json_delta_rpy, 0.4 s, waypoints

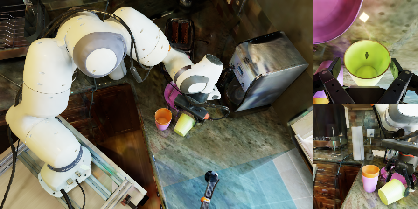R 444 -260 38, -35 -4 -93, 7 -100 2, 87. Camera 27 -413 1009, 36 29 -89, 63 -77 1

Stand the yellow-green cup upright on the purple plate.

{"arm": {"position": {"x": 5.1, "y": -0.8, "z": -9.3}, "rotation": {"roll": 1.0, "pitch": -0.9, "yaw": -0.3}, "grip": 0.95}}
